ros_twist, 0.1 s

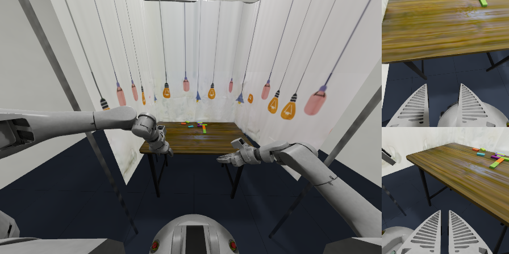R 409 -163 81, 55 53 -65, 69 -72 0, 14. L 423 181 103, 48 -7 -88, -14 -99 0, 70. Base. Camera -122 25 584, 89 0 -46, 0 -100 0

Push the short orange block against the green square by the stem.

right_twist: {linear: {x: 0.000, y: 0.000, z: 0.000}, angular: {x: 0.00, y: 0.00, z: 0.00}}
right_gripper: {position: 0.016}
left_twist: {linear: {x: -0.001, y: 0.000, z: -0.003}, angular: {x: 0.00, y: 0.00, z: 0.00}}
left_gripper: {position: 0.072}
cmd_vel: {linear: {x: 0.041, y: -0.002}, angular: {z: 0.00}}
